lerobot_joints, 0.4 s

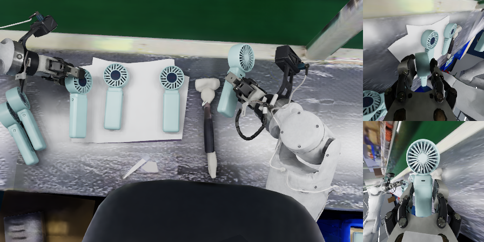R joints -86 -98 93 -119 -57 24 75, 433 -110 160, 61 49 -62, -22 -64 -73, 48. L joints 36 -43 -32 -56 -20 -15 -72, 451 284 83, 3 -68 -74, -6 -74 67, 35. Camera 185 2 1029, 17 1 -99, 5 -100 0
{"right_j1.pos": -86.0, "right_j2.pos": -98.3, "right_j3.pos": 93.3, "right_j4.pos": -119.2, "right_j5.pos": -57.4, "right_j6.pos": 24.5, "right_j7.pos": 74.9, "right_grip.pos": 40, "left_j1.pos": 36.2, "left_j2.pos": -42.6, "left_j3.pos": -31.6, "left_j4.pos": -55.6, "left_j5.pos": -20.3, "left_j6.pos": -15.2, "left_j7.pos": -71.7, "left_grip.pos": 29}

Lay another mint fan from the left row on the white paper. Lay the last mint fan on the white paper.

{"right_j1.pos": -88.5, "right_j2.pos": -99.5, "right_j3.pos": 92.4, "right_j4.pos": -114.9, "right_j5.pos": -42.9, "right_j6.pos": 20.4, "right_j7.pos": 67.6, "right_grip.pos": 4, "left_j1.pos": 36.7, "left_j2.pos": -50.2, "left_j3.pos": -31.6, "left_j4.pos": -43.1, "left_j5.pos": -21.2, "left_j6.pos": -25.1, "left_j7.pos": -72.8, "left_grip.pos": 0}
